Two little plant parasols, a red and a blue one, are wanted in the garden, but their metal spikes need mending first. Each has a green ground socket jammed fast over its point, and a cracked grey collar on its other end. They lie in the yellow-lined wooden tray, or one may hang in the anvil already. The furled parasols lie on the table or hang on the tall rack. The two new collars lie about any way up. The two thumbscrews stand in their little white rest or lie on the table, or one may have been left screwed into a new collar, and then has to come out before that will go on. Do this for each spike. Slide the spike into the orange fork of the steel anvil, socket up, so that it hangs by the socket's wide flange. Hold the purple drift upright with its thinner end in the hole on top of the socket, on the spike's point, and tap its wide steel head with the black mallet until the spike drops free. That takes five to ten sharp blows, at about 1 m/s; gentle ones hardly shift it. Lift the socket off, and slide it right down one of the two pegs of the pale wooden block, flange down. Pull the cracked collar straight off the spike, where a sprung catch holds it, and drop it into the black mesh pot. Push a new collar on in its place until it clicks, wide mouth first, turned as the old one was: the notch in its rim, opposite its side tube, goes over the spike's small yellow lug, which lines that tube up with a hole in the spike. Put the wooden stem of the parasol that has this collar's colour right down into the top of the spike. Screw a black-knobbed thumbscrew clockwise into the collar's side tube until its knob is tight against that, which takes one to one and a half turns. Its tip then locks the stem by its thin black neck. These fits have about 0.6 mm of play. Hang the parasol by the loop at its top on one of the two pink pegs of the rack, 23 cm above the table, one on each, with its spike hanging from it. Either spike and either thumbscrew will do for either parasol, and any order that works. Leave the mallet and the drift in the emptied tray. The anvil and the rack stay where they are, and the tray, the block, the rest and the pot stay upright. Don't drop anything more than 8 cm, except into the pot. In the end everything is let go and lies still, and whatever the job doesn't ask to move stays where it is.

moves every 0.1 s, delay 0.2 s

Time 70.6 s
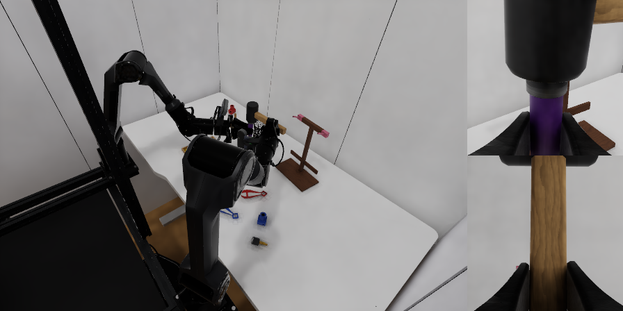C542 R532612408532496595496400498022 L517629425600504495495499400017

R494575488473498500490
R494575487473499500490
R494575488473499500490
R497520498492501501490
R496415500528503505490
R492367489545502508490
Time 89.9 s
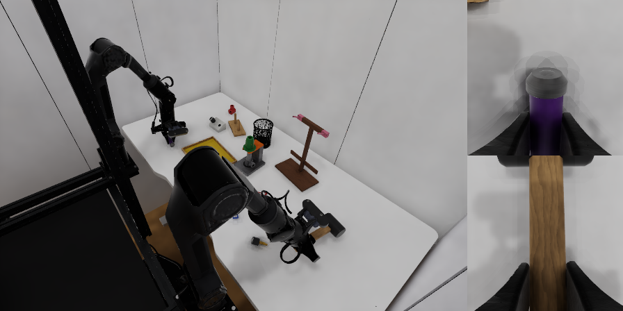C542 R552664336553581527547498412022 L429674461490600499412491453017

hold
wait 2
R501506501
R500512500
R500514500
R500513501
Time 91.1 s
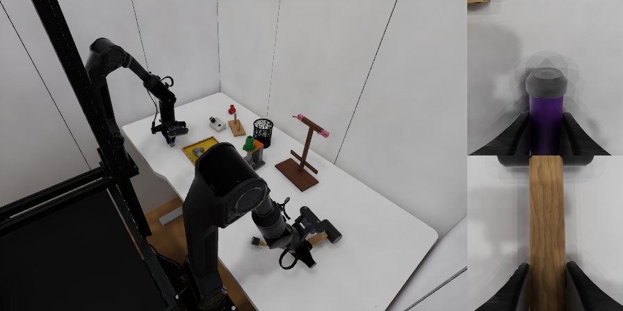C542 R551671336552581526547498412022 L429674461491600499412491452017

R500506501
R500503501
hold
hold
hold
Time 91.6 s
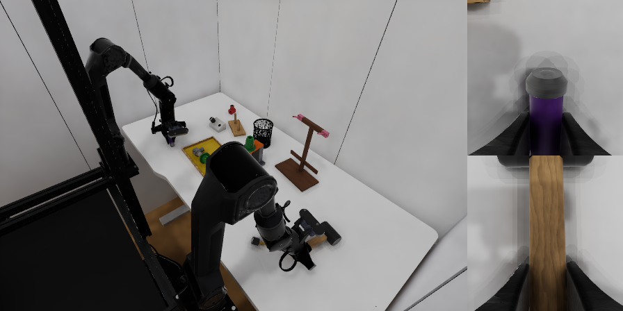C542 R551673336553581526547498412022 L429674461491600499412491452017

R500500501501500501516 L500500500500500500524
R500500501501500501516 L500500500500500500524
R500500501500500501512 L500500500500500500518
R498502499
R497503498
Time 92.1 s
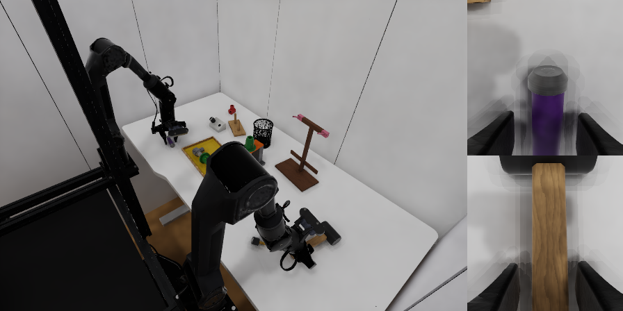C542 R552673337554580528547499412036 L429674461491600499412491452038

R497503498
R497503498
R495500497 L500493500
R494496496498500500500 L501487499
R493495495 L503474497499500500500
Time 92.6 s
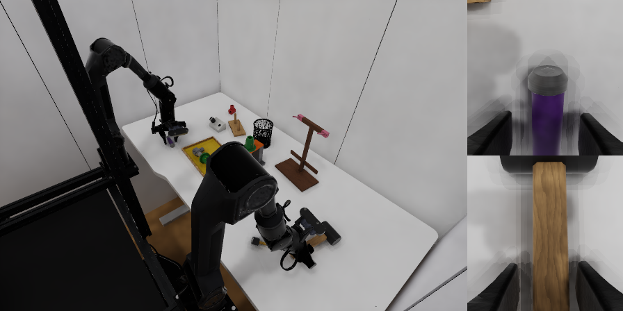C542 R552673337553580527547499412036 L430674461491600500412492452040

R491496494 L503465494498499500500
R489500495 L501470494
R489500496498499503500 L511476489496494497500
R489500496499499503500 L522480484495490494500
R490500496499499503500 L524483484495489493500
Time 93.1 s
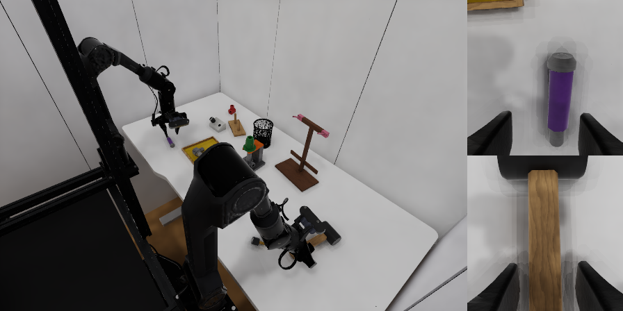C542 R551670336555579526546498411036 L433663461494600500413495451040

R491500496 L527486482495488493500
R491500496 L530487481494489493500
R491499496 L535487479494488492500
R492501496 L523491485495491495500
R492501495 L523492484495492496500
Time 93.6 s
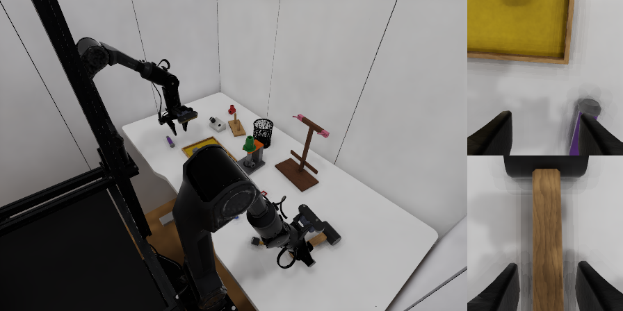C542 R550667335554580527547498412036 L445657456507600496420503440040

R492499495 L527492482495492495500
R492498495 L533491478494490494500
R492500495 L522495484495492496500
R493501496 L524495484495492495500
R493500496 L529494482494491494500
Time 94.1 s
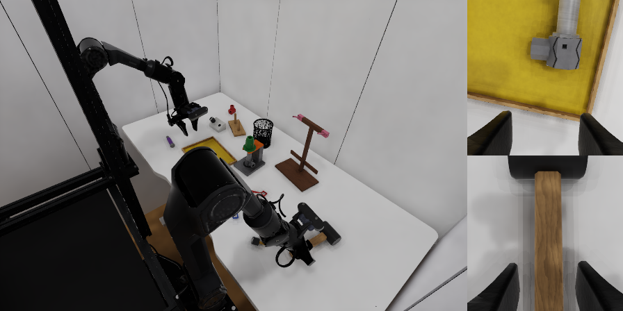C542 R549665335554580527547498412036 L457652449517598492428507431040

R493500496 L533493481494490493500
R493499496 L536492481492488491500
R493499496 L537492482491486490500
R494501497 L528494487493489493500
R494501497 L530493488493488492500
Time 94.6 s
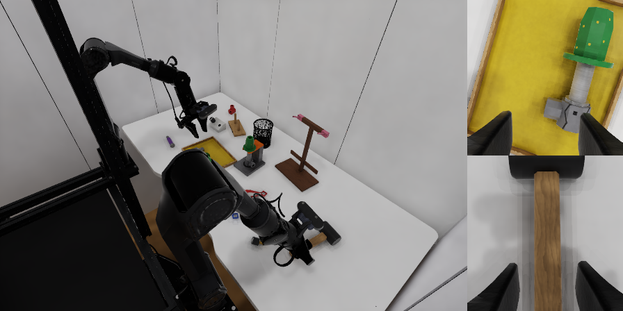C542 R548663334553580527547498412036 L469649441528595487438507422040

R494501497 L534491487492487491500
R495501498 L528493490493489493500
R495503498 L531491490492489492500
R496503498 L534489490491488491500
R496503498 L529491492493489493500
